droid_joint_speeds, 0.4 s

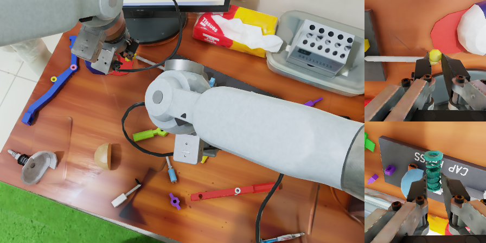R joints 47 87 -95 89 -10 11 -70, 501 -11 104, 31 -26 -92, -9 95 -30, 15. L joints 132 58 -67 -73 33 -42 22, 596 270 61, 16 -1 -99, 11 99 1, 14. Camera 240 4 842, 29 10 -95, 32 -95 0

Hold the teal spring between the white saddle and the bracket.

[-0.13, -0.02, 0.15, -0.07, -0.55, 0.53, 0.14, 1.00, 0.00, 0.00, 0.00, 0.00, 0.00, 0.00, 0.00, 1.00]
